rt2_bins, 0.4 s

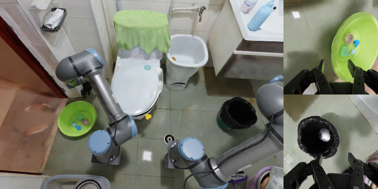R 321 -873 450, 7 7 -100, -66 -75 -10, 65. L 492 541 174, -47 13 -87, -85 23 48, 60. Camera -160 21 1427, 49 1 -87, 6 -100 2

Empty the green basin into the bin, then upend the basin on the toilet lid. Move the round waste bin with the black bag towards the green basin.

0 127 122 124 128 129 126 65 129 130 121 128 129 123 80
